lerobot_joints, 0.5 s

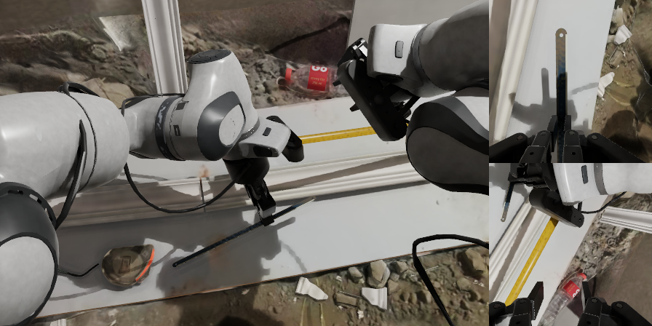R joints 50 -31 -48 -150 -19 154 -106, 510 -242 298, 43 27 -86, 74 45 51, 47. L joints -4 39 -35 -106 -4 123 43, 412 -90 67, -46 -19 -87, -85 -18 49, 12. Camera 72 19 963, 46 -9 -88, -19 -98 0
{"right_j1.pos": 50.4, "right_j2.pos": -31.0, "right_j3.pos": -48.4, "right_j4.pos": -149.9, "right_j5.pos": -18.8, "right_j6.pos": 154.5, "right_j7.pos": -106.1, "right_grip.pos": 53, "left_j1.pos": -3.6, "left_j2.pos": 39.2, "left_j3.pos": -34.7, "left_j4.pos": -105.7, "left_j5.pos": -3.8, "left_j6.pos": 122.7, "left_j7.pos": 43.4, "left_grip.pos": 13}

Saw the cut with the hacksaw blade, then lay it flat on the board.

{"right_j1.pos": 52.3, "right_j2.pos": -24.0, "right_j3.pos": -42.8, "right_j4.pos": -153.1, "right_j5.pos": -18.4, "right_j6.pos": 162.3, "right_j7.pos": -96.9, "right_grip.pos": 53, "left_j1.pos": 6.4, "left_j2.pos": 39.0, "left_j3.pos": -35.2, "left_j4.pos": -104.0, "left_j5.pos": -10.3, "left_j6.pos": 110.1, "left_j7.pos": 49.4, "left_grip.pos": 0}
